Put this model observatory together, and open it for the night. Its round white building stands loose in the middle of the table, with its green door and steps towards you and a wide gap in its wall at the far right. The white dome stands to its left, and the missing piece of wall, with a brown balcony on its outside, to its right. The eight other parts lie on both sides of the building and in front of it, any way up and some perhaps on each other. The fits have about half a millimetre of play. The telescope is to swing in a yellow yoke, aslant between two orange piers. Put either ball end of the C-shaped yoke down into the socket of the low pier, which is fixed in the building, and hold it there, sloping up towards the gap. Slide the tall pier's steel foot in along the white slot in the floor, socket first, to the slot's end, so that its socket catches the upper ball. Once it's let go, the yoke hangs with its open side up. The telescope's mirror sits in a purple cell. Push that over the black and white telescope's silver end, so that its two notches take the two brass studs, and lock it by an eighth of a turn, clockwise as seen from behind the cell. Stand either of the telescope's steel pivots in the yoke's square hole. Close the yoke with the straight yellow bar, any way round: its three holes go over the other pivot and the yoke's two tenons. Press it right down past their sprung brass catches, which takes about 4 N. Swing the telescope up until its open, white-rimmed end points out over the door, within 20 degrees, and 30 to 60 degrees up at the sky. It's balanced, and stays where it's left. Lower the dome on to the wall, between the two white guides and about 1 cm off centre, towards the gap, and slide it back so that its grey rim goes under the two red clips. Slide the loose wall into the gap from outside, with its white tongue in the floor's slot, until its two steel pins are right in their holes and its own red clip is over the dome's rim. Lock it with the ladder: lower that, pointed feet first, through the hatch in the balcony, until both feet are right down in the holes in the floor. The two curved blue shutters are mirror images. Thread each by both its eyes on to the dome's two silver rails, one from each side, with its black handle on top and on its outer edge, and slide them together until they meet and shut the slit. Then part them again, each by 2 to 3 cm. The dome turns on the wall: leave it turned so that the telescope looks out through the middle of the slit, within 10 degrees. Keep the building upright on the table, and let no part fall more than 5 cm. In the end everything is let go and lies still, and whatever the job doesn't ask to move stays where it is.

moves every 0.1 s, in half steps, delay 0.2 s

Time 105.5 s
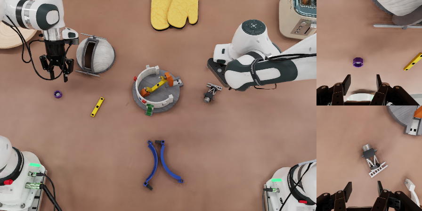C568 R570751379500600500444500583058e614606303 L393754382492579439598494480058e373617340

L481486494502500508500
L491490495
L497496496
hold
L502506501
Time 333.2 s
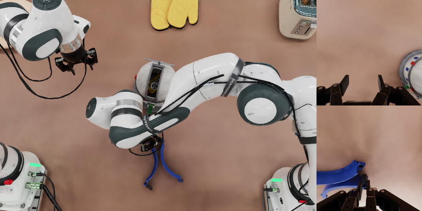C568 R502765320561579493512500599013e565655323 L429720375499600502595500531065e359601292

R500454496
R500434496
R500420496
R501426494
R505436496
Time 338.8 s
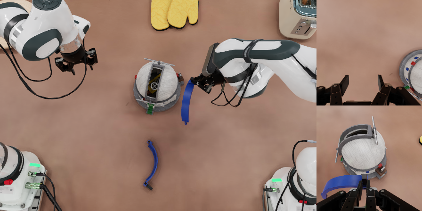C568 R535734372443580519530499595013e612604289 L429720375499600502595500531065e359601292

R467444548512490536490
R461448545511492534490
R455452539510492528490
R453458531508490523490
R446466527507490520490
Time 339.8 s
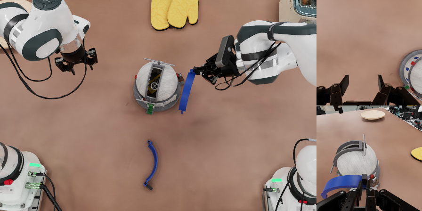C568 R536729381427564522530501595013e614604293 L429720375499600502595500531065e359601292

R445480522505492512490
R447478521506492510490
R450478520506492510490
R453478520506492510490
R454478521507492508490
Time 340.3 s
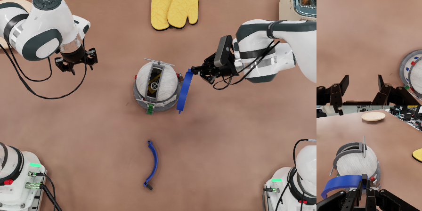C568 R534730382425563522530502595013e615604296 L429720375499600502595500531065e359601292

R455478519507492508490
R459480516504494509490
R469488510503496506490
R484494505
R495500502
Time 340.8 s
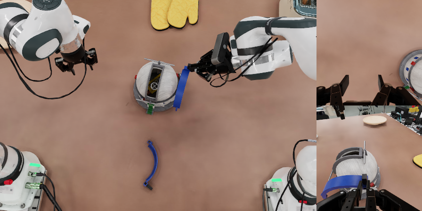C568 R530727384423560521527501596013e615605298 L429720375499600502595500531065e359601292

hold
R505498498
R505496498
R505496498
R505496498
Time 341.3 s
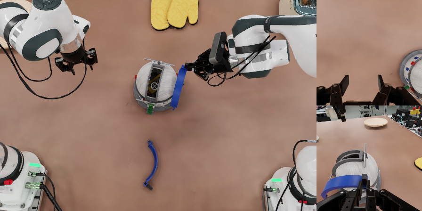C568 R528727384422559521526501597013e616605300 L429720375499600502595500531065e359601292

R504496497
R504496497
R502496496
R504496497
R504496497
R504496497
R504496497
R504498497
R504500497
R503502495
R503502495
R503502495
hold
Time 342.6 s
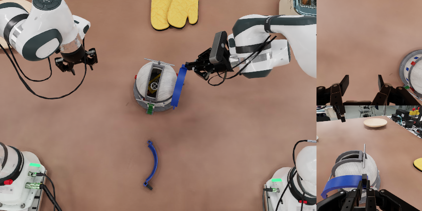C568 R528726385422559521526500596013e615605299 L429720375499600502595500531065e359601292

hold
hold
hold
hold
R496498500
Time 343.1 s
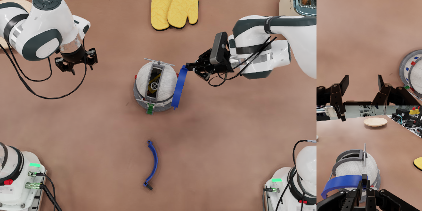C568 R528727384423560521526500596013e615605299 L429720375499600502595500531065e359601292

R494498499
R487496499498498499490
R484496500
R480496503499498497490
R477496508
R481496510
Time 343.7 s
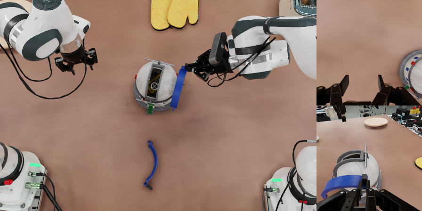C568 R527727383422560520526501596013e615605299 L429720375499600502595500531065e359601292

R479498513
R478500515
R478502515
R476504514
R479506513
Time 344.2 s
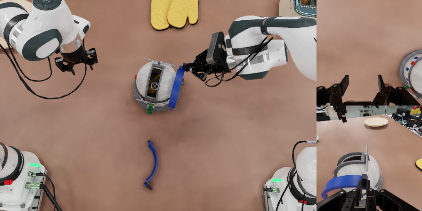C568 R525726383423560521527501596013e615605298 L429720375499600502595500531065e359601292

R479508513
R482508515
R483510514
R485510515
R485512515
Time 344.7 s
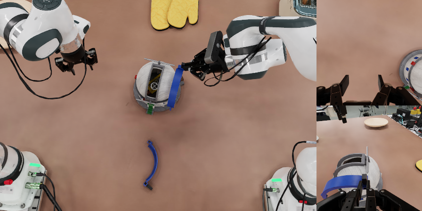C568 R524725383423560521526500596013e614605298 L429720375499600502595500531065e359601292

R485512515
R486512513
R489514508
R494514506
R499512502
R502506501
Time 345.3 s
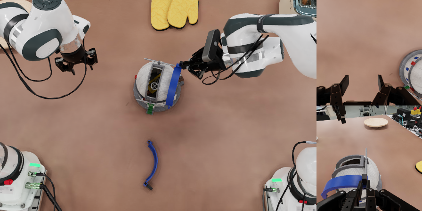C568 R522725385423561521526500597013e615606301 L429720375499600502595500531065e359601292

hold
R503496499
R504494497
R502494496
R504496497
